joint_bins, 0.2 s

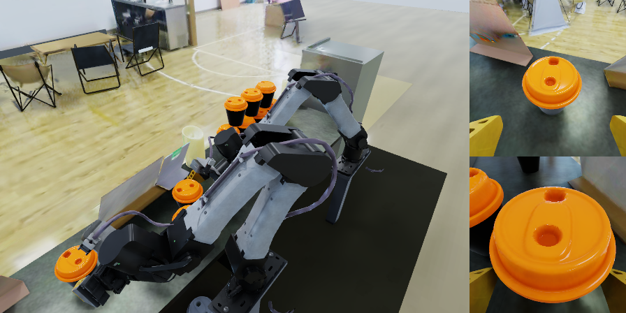R joints 58 130 75 26 -15 -8, 276 209 51, 23 86 -46, 96 -26 -1, 93. L joints 60 68 21 14 35 20, 238 528 120, 84 30 -45, 34 -94 1, 93. Camera -196 606 663, 51 -61 -61, -77 -64 0

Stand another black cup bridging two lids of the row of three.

128 137 138 127 127 127 255 128 128 128 128 128 128 254
